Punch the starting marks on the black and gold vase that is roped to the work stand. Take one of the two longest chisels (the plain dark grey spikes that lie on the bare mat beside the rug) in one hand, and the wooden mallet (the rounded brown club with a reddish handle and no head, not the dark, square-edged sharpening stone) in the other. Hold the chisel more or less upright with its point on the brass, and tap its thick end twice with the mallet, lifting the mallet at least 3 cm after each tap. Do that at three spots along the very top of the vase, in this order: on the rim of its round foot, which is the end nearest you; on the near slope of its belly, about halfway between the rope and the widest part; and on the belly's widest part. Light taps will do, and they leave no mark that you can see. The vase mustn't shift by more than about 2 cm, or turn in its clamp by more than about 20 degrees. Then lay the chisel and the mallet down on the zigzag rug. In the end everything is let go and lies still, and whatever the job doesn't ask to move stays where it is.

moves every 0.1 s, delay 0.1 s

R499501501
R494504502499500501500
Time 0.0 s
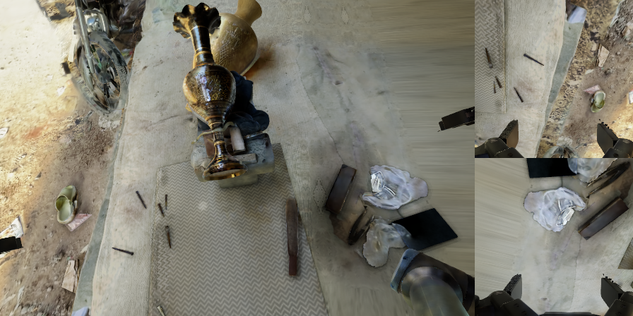C555 R613650366489589544402498479087 L349646301487588545404500473088

R487509505498501502500
R479515507497502504500
R472519508497502504500
R465523508496502505500
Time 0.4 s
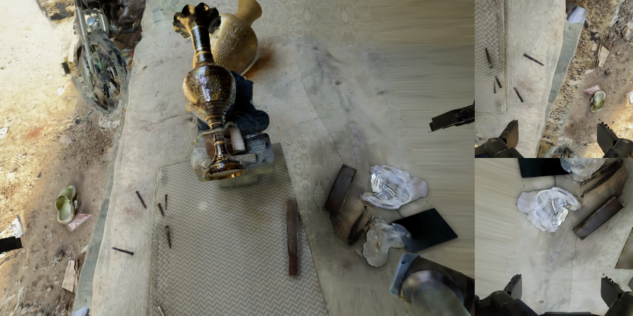C555 R606654368486590542402494481087 L349646301487588545404500473088

R458527507496502505500
R451531506495503506500
R444534502494504506500
R438537498493504506500
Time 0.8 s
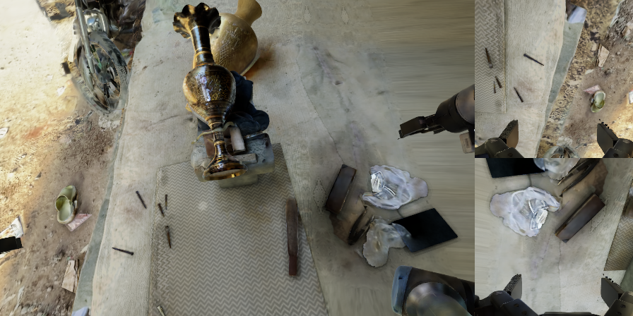C555 R589664369481591537402486485087 L349646301487588545404500473088

R434539492493504505500
R431541486494504504500
R429541479494505504500
R429542472494505504500
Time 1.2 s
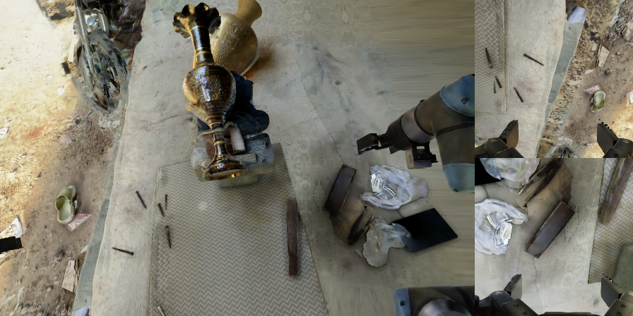C555 R565679365478593531402479492087 L349646301487588545404500473088

R430541466494505504500
R434541460494505503500
R439539456494505503500
R445537452495505502500
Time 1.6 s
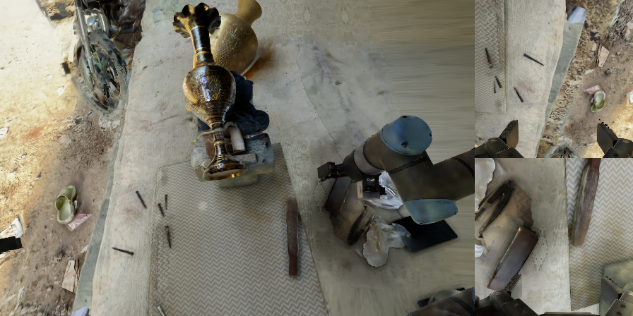C555 R541693350476594525403475500087 L349646301487588545404500473088

R451534451496504502500
R458531452497504502500
R466527455497503502500
R473523459497503501500
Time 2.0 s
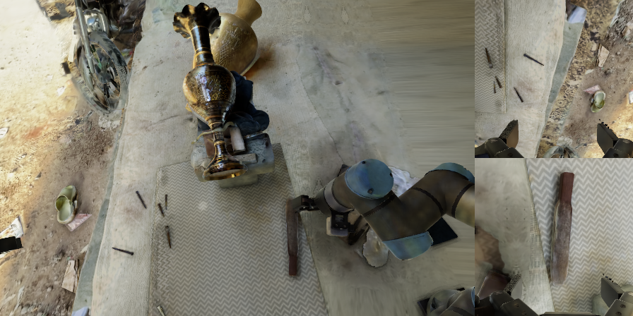C555 R525705333474594522404472506087 L349646301487588545404500473088

R479519466497502501500
R485514475
R492509484
R497504493
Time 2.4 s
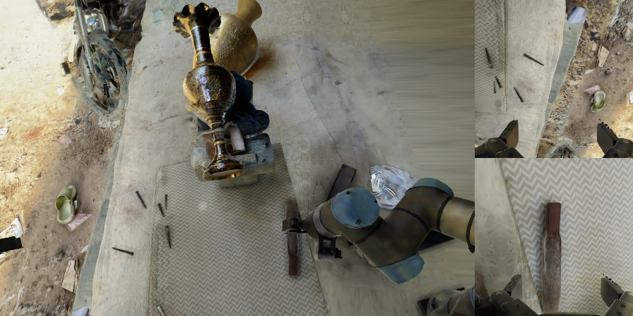C555 R519710323474594520404472509087 L349646301487588545404500473088

R499502498
hold
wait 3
R500503501501501499500
R499511503503502496500
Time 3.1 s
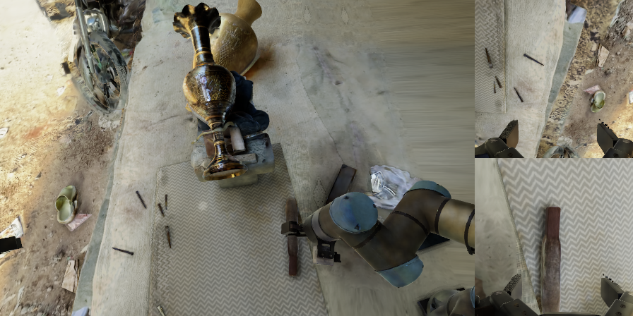C555 R519711322474594520404472509087 L349646301487588545404500473088

R498523505506502492500
R496534507509502488500
R494541508513502486500
R493543506516503485500
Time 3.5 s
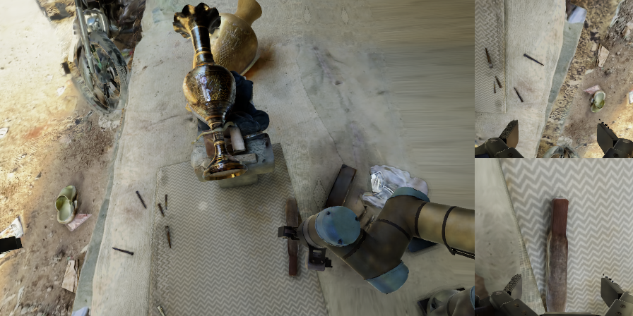C555 R517721325487594531402483509087 L349646301487588545404500473088

R493542503518503486500
R493538500519502488500
R493533497519501490500
R494526495518500492500
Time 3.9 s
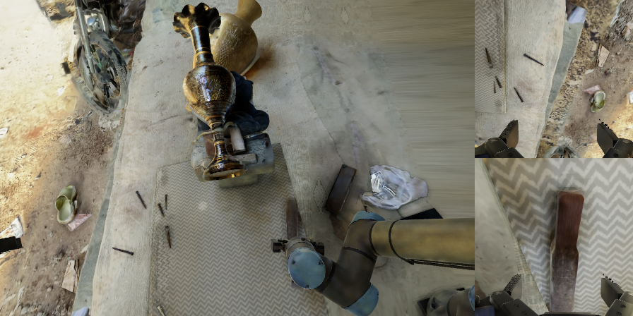C555 R515735325502585553401496509087 L349646301487588545404500473088

R495519494514500494500
R497511496509500497500
R498505498504500499500
hold
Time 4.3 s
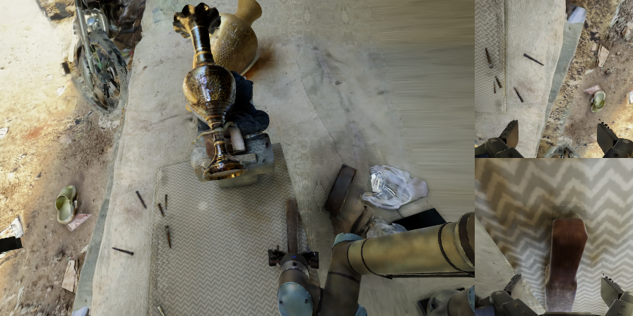C555 R513740324506577564400500509087 L349646301487588545404500473088

hold
hold
hold
R501500499500500500460 L500500500500500500460
R501500499500500500460 L500500500500500500460
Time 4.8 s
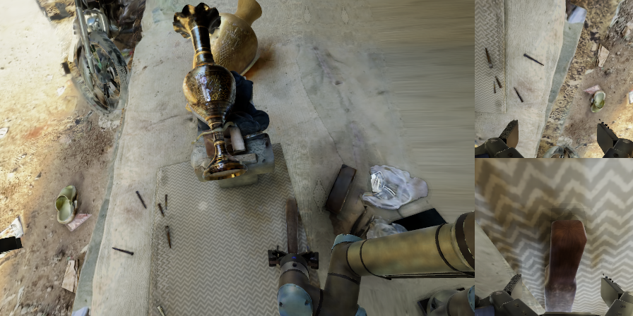C555 R514740324506577564400500509087 L349646301487588545404500473088

R500500500500500500460 L500500500500500500460
R499499501500500500460 L500500500500500500460
R499499500500500500460 L500500500500500500472
R500500500500500500460 L500500500500500500481
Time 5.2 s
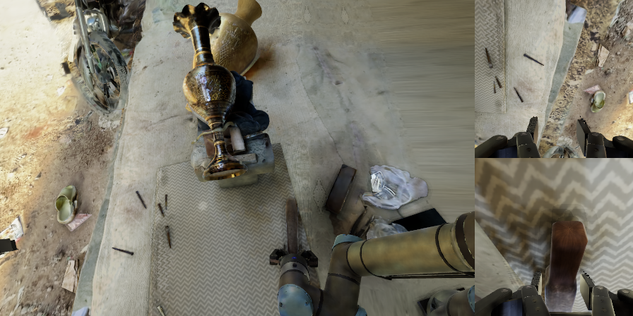C555 R514740323506577564400500509034 L349646301487588545404500473036

R500500500500500500465 L500500500500500500492
R500500500500500500465
R500500500500500500465
hold
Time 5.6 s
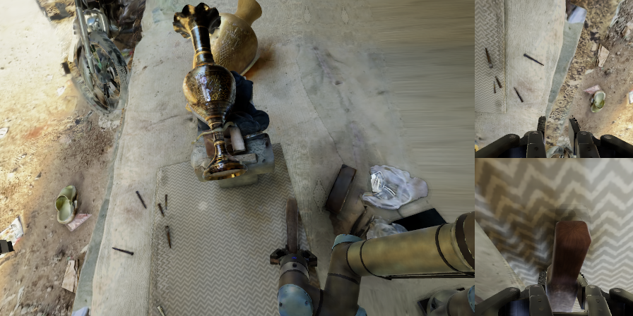C555 R514740323506577564400500509034 L349646301487588545404500473029

L501501504
L502504514499499499500
L504509530498497498500
L507516547497496498500
L510524560496495497500
L513533571495494497500
